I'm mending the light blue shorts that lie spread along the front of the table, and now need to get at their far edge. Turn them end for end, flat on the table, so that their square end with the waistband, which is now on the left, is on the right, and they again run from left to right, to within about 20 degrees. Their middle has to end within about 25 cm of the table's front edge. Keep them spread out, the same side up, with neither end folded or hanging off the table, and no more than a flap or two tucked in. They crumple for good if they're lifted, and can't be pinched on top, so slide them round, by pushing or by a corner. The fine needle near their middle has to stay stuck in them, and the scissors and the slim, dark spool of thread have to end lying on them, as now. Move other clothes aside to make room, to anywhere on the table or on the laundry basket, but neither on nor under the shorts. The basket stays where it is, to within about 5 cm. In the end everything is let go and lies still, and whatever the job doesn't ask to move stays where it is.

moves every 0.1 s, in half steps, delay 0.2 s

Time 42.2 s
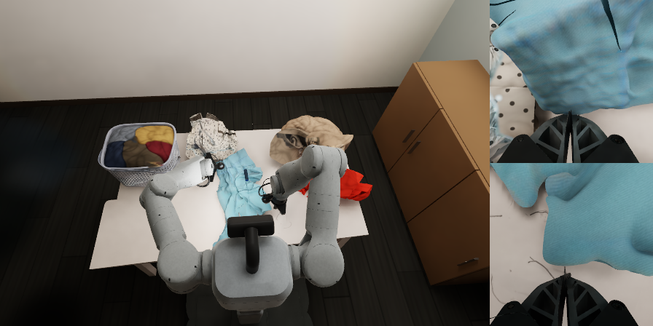C557 R534825386496600502476497597000e557685363 L457830450513583555510554416000e423726357

R510502480
R506502474500504500500
R506504465
R506504465497504501500
R505504467
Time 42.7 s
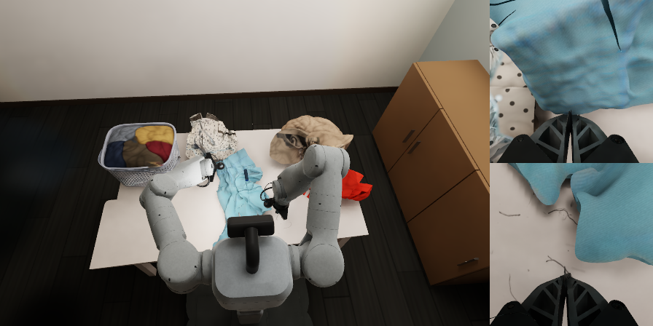C557 R536825381496600502478498598000e559684362 L457830450513583555510554416000e423726357

R507504468496504498500
R507504468
R496504473498504499500 L497498496
R487506473 L496498494
R480508472 L494498490
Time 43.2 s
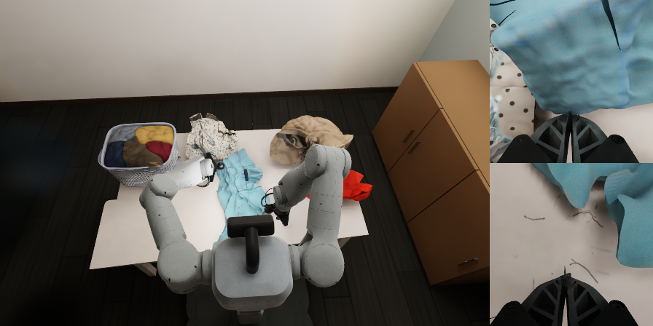C557 R537826374497600500481499598000e560684362 L457830450513583555510554416000e423726357

R479508470497502501500 L492498494
R480506472 L492498494
R479506474498502499500 L492496494
R480508472498504499500 L490496493
R485506477e503512504 L491496496
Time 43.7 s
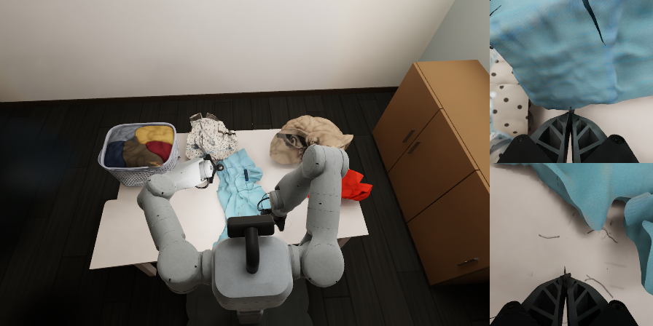C557 R532828368497600500484500599000e558686363 L456830448513583554510554416000e421725357

R483506480 L497498496
R477506484499502502500 L501498498499500502500
R474506480 L502498496497500501500
R475504479498502499500 L502496496
R474504480 L501496498497498501500
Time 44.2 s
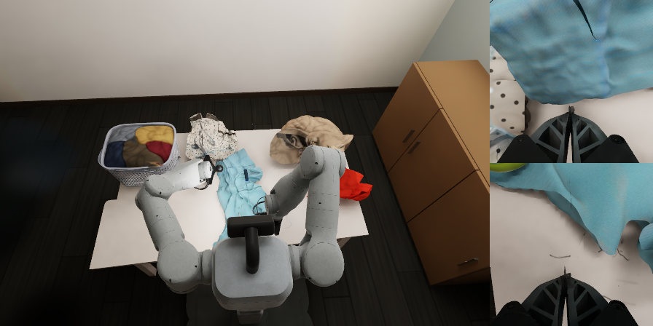C557 R527829364497600500486500599000e557688364 L456830447513583554510553416000e420724356

R471506481499502502500 L502498496495498502500
R473506482 L505498498
R481504484 L502496501
R479504487498502499500 L502496501
R476504490 L504496502
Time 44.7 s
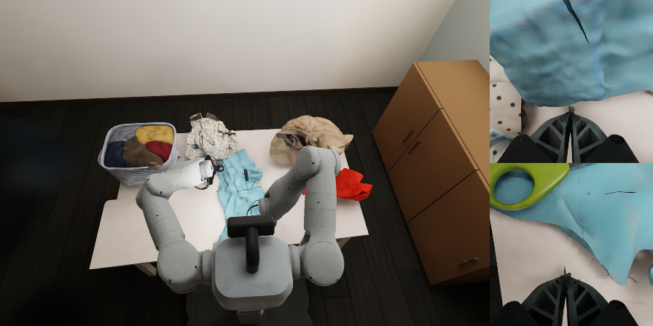C557 R521830361496600499488500599000e554691366 L456830446512585552510551414000e421724357

R469502496 L504498502
R470502496500502500500 L505498503
R469502496 L505498503
R469502496 L503498504
R469502496499502502500 L503498504
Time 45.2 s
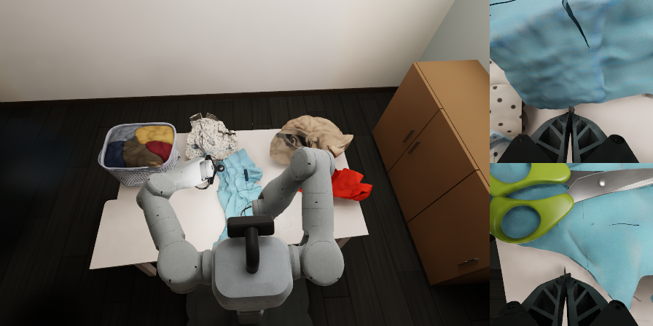C557 R515830359497600499490501600000e551692366 L457830446512585552509551414000e421724357

R475502496 L504498502
R475502496500506500500e471500499 L508498506500504500500
R471502495500510500500e468500497 L511498510502506501500
R469500496502508501500 L511500514504508502500
R469500496502508501500 L512502513504508502500
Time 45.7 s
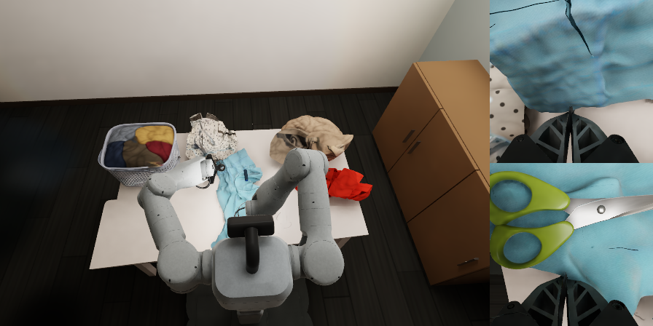C557 R508831358497600498494502600000e546694367 L458829447512585552508551414000e422724357

R470500494500510500500 L510502512505508503500
R468500493499510502500 L510502512505508503500
R470502494499508502500e471500495 L510502512504506502500
R471502495500510500500e467498495 L510500512504506502500
R473500500502510501500 L513500511504508502500
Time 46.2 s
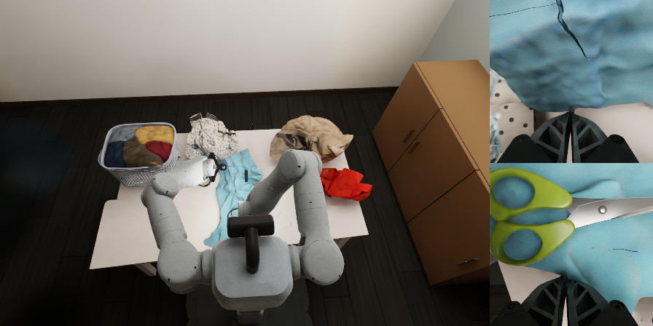C557 R501831357497600499503501600000e542696367 L461830450514583554502554416000e425725358

R469500500501510503500 L513500511504508502500
R468500497499510502500 L513500511505508503500
R468500497499510502500 L511502510505508503500
R470500498501510503500e476502495 L513502511504508502500
R474502498501508503500e476500495 L511500510504506502500
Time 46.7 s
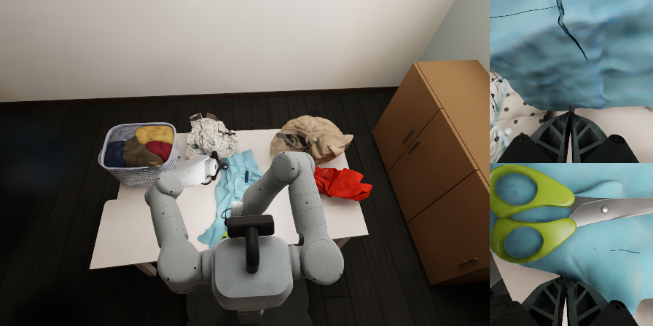C557 R494831355496600499512502599000e536697366 L463829453516581556495557418000e427726359

R474500503501506503500 L512500508503508504500
R470500505500510504500 L512502508503508504500
R467500504499510506500 L513500509504508502500
R468500502499510506500 L514502507504508502500
R470500501501510507500 L512500508504506502500
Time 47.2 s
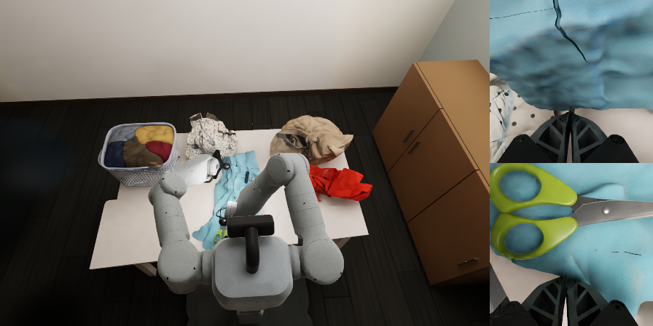C557 R487831355494600499520502598000e532698365 L466829456518580557489560420000e430727360

R475502501501508507500 L512500508504506502500
R479502501500506504500 L510500507504506502500
R480500504498506504500e487500496 L508500506
R480500504500506504500e487498496 L509500504502504501500
R485500508503506504500 L509500504502506501500
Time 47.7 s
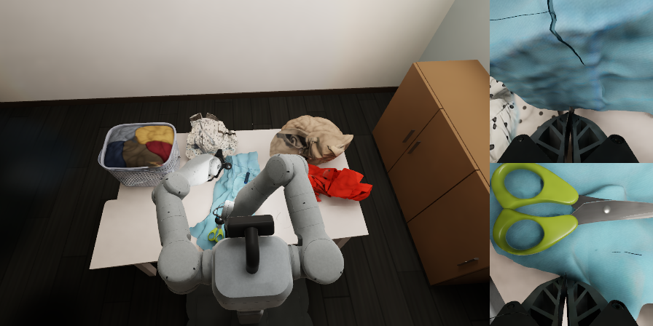C557 R481831356489599499527504596000e532700366 L469829457521579558483561423000e433728361

R488500505 L507502504
R487500503501504503500 L505502503501504503500
R487500503501506503500 L506502501
R487502503 L506500501502504501500
R487502503499504502500 L505500503
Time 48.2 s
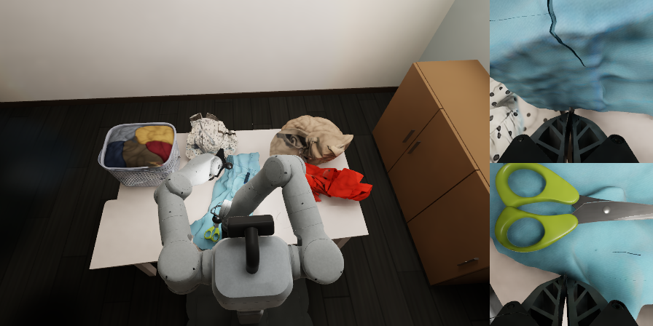C557 R476831356486599500532504595000e530700365 L471829459522578558479562425000e434729361

R490500502 L504500502
R493500501501502503500 L504500502499502502500
R493500501 L504500502
R494502499499502502500 L505500503502502501500
R494502499 L504502500
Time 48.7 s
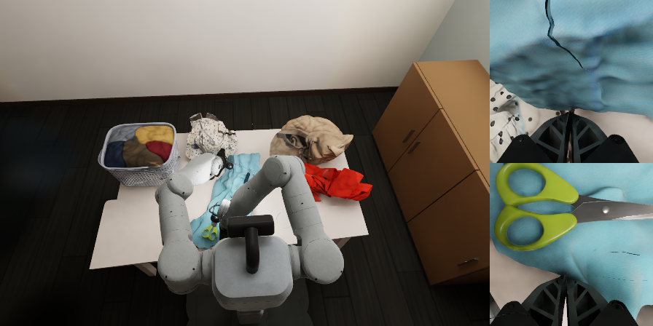C557 R474831357485599501535504594000e529701365 L472829459523578558477562425000e435730361

R493500501499504502500e491496496 L504502500
R493500501e491496496 L504500500500502500500
R496500504 L504500502502504501500
R497500505 L504500502
R496502503502502501500
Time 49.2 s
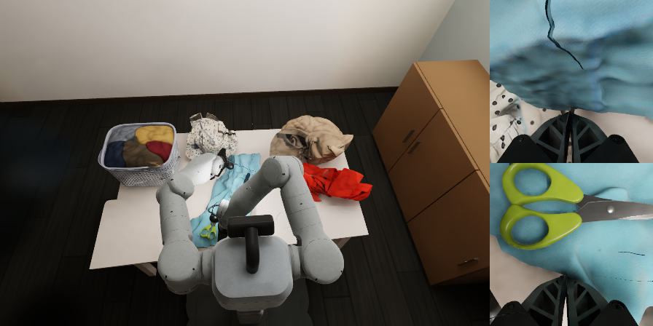C557 R472831357484599500536506593000e528701365 L473829459523578558476563426000e436730361

R494502504 L504500502
R493500501499502502500 L504500502500502500500
R493500501499504502500 L504500502
hold
hold
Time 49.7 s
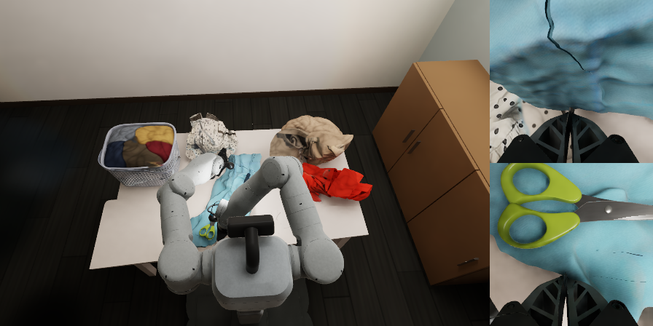C557 R471831357483599501538506592000e528701365 L474829460524577559475563427000e437730361

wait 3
R488500505501504503500 L506500501501506503500
R478500509502508505500 L513500504503510504500
R470500510502510505500 L515500505504510504500
R471500508502510505500 L515500505504508506500
R470500507501510507500 L517500506502510505500
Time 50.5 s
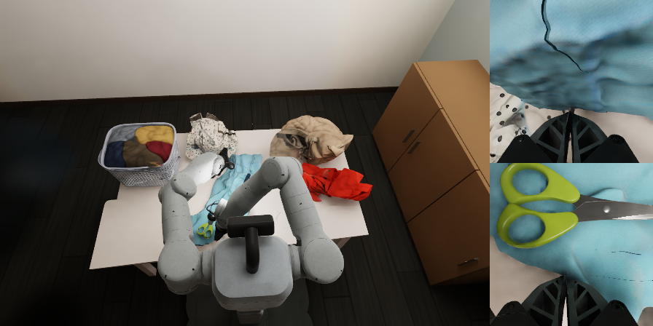C557 R469831358481598502541506591000e528702365 L475829460525577558471563428000e438731362

R472500506500510504500 L517500506503510504500
R483500503501506503500 L509500504
R479500505501504503500 L510500503501506503500
R478502509500508504500 L513498504503508504500
R472500511502510505500 L515500505503510504500
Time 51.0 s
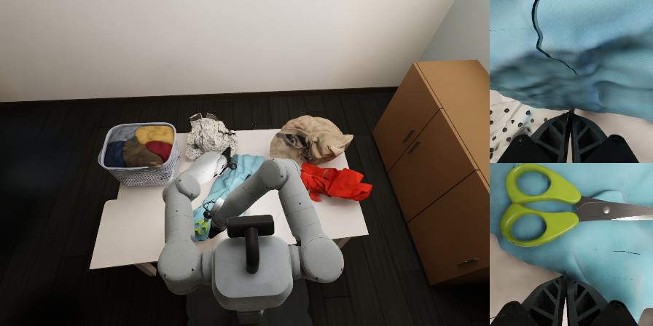C557 R462831361477597505549507587000e526705365 L479830461526577558463563432000e442732362

R472500511502510505500e481502493 L518500504503510504500
R470500510502510505500e479502492 L515500505502508505500
R477502515504510504500 L516500504502510505500
R487502509503506504500 L510500503503506504500
R486502506501504503500 L511500501503506504500
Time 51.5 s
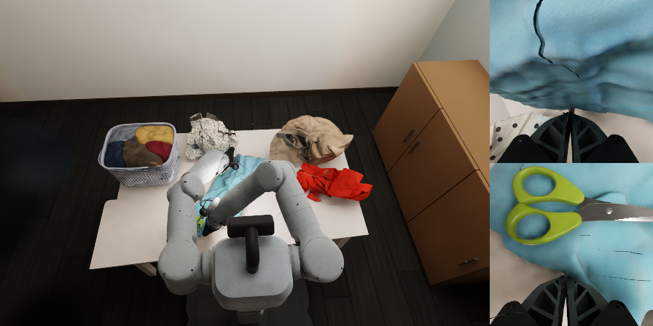C557 R455831363473596508556509583000e524706364 L482829462528577557456563436000e445733362

R479500512501508503500 L515500501503508504500
R472500515502510505500 L520500501501510503500
R473500513504510506500 L519500503502510505500
R475500514504510506500 L517500502502510505500
R477500511503510504500 L518500500500510504500
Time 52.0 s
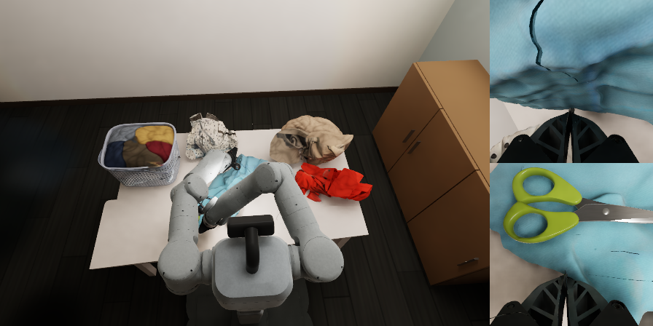C557 R450831367470595513562509578000e522709363 L486829463530577556448562441000e448734362

R479500510501510503500e482502491 L518500496499512506500
R479500507501510503500e482502491 L525500490501514507500
R484500514504510502500 L529500487500516509500
R483502512504512502500 L532496489500516509500
R487502503501508503500 L521496495500510504500
